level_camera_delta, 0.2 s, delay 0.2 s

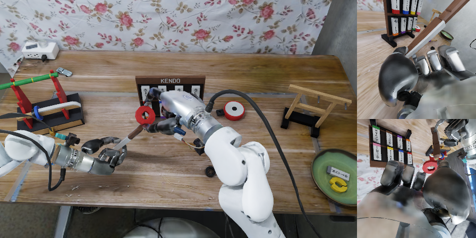R -77 566 406, -81 56 17, -5 22 -97, 48, tips 27 -130 248, 26 -192 248, 29 -143 144, 51 -138 138, 63 -148 117. L -182 759 437, 61 13 78, 65 47 -59, 10, tips -39 159 225, -39 180 226, -14 157 133, 6 160 130, 24 168 117. Camera 877, 0 82 57, 100 0 0

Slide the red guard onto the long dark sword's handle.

R496509492498500499484t500501500i500500500l500500500 L500500500500500500490t500500500
